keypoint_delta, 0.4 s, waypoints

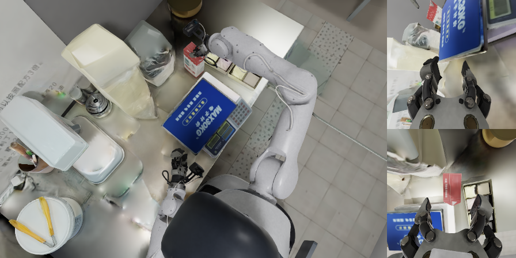R 19 964 600, -43 81 40, 69 0 73, 99. L -57 1069 124, 10 29 95, 50 81 -30, 50. Camera 1214, 0 98 22, 100 0 0

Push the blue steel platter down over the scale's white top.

R500500500497500497503500503 L517461495519527476478559489
